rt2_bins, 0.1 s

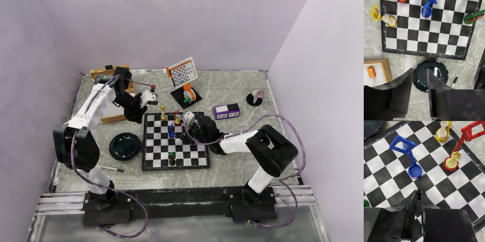R 286 -17 63, 49 73 -48, 82 -57 -3, 7. L 312 168 183, 1 -54 -84, -99 -12 7, 25. Camera -173 22 953, 52 -4 -86, -4 -100 2

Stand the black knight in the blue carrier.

0 128 128 128 128 128 128 255 128 128 128 128 128 128 180
